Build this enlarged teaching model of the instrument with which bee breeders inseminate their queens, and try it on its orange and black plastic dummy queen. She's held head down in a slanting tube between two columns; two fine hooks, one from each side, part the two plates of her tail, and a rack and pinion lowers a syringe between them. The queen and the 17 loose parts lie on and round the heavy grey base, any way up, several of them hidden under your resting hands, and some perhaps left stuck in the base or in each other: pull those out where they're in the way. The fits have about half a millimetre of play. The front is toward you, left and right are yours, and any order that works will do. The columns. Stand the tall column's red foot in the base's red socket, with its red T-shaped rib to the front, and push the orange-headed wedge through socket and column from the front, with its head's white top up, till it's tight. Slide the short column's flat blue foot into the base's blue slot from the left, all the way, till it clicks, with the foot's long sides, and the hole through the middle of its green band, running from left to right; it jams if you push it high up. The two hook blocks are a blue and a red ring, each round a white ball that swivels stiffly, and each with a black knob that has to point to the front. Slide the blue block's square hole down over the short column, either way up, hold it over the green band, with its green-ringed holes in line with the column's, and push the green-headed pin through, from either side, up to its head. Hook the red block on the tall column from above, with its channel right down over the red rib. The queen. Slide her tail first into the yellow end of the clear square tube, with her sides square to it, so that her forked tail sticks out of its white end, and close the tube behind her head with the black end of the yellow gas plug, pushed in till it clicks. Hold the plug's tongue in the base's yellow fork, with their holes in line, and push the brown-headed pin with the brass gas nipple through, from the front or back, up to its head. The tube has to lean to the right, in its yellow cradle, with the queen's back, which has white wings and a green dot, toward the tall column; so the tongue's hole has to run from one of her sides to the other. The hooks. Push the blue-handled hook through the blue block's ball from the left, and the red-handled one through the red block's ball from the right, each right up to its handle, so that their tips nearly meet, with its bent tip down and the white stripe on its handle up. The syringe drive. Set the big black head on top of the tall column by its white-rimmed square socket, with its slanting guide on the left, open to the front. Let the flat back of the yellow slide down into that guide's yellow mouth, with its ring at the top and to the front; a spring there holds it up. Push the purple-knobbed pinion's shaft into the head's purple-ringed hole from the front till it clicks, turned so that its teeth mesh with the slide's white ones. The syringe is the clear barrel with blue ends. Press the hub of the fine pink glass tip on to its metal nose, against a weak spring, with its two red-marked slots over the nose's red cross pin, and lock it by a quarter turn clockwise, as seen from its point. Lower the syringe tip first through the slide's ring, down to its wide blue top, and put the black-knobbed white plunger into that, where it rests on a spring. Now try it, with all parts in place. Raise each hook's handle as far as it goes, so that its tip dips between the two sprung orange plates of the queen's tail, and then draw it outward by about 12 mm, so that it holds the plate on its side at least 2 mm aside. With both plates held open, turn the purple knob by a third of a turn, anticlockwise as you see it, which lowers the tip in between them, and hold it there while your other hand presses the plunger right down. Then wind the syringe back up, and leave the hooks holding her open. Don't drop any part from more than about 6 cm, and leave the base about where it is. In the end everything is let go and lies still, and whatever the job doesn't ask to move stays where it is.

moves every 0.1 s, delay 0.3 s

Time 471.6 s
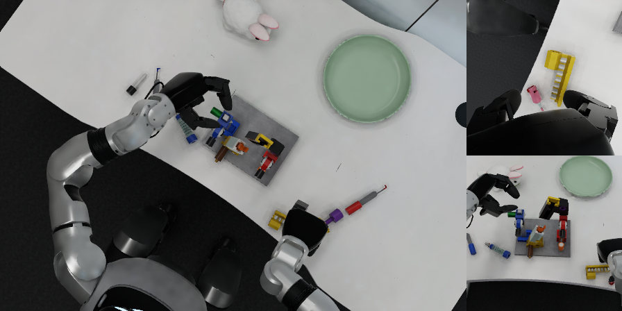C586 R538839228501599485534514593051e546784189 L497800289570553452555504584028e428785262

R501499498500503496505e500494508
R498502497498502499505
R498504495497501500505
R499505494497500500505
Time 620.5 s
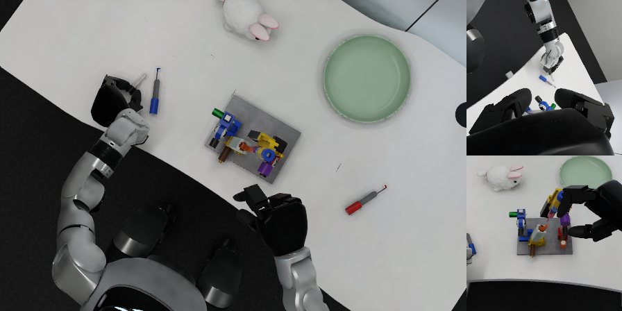C586 R512772247433561543489435575028e547774175 L444850309534583545422498563016e429805252

R574497493497519517505 L502502499
R572500487497519518505 L502502499
R569506480498518520505 L502502499
R566509475498517521505 L502502499
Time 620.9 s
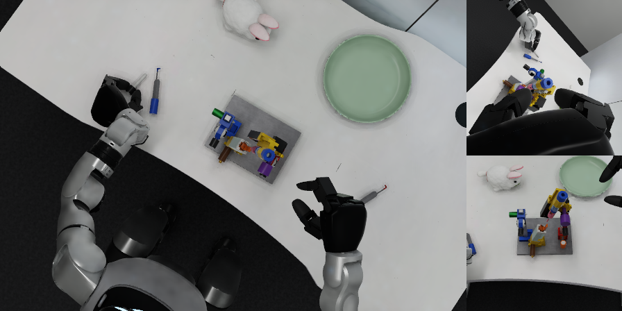C586 R539770249436552557520440577028e546774171 L444850309534583545422498563016e429805252

R541504482500510513505 L502502499
R518495491502504506505 L502502499
R502493498502500501505 L502502499
R500494499502500500505 L502502499
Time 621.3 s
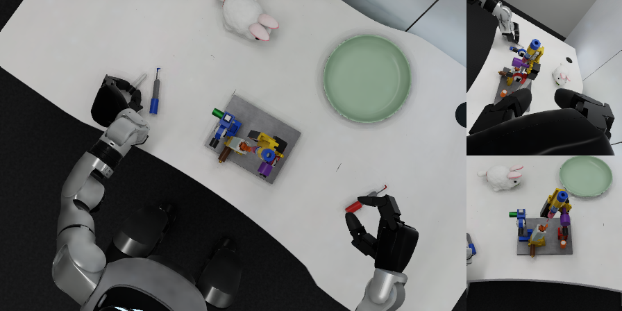C586 R561776242439541568549452573028e545775168 L444850309534583545422498563016e429805252

R499494499502500500505 L502502499
R499494499502500500505 L502502499
R499495500501500500505 L502502499
R499497500501500500505 L502502499
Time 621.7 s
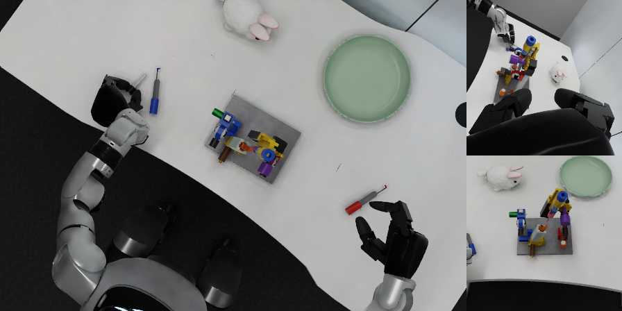C586 R562775242439540568550452572028e545775168 L444850309534583545422498563016e429805252

R500499500500500500505 L502502499
R500499500500500500505 L502502499
R500500500500500500505 L502502499
R500500500500500500505 L502502499
